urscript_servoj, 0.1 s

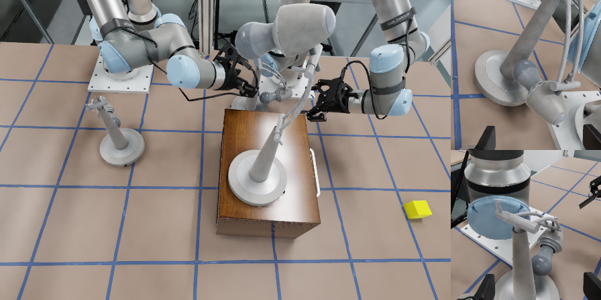R joints 118 -80 111 -103 -36 -109, 256 151 226, -51 65 -56, 80 60 -2, 88. L joints -50 -94 -121 -109 82 140, 260 366 145, -51 -63 -58, -85 28 45, 87. Camera 869 26 825, -50 6 -87, 1 100 7
servoj([2.0553, -1.3980, 1.9304, -1.8061, -0.6285, -1.9030]) # right
rq_move(0) # right
servoj([-0.8677, -1.6431, -2.1154, -1.8945, 1.4246, 2.4468]) # left
rq_move(3) # left

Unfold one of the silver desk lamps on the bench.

servoj([2.0606, -1.3836, 1.9501, -1.8116, -0.6064, -1.9422]) # right
servoj([-0.8509, -1.6576, -2.1344, -1.9020, 1.4330, 2.5154]) # left
rq_move(0) # left
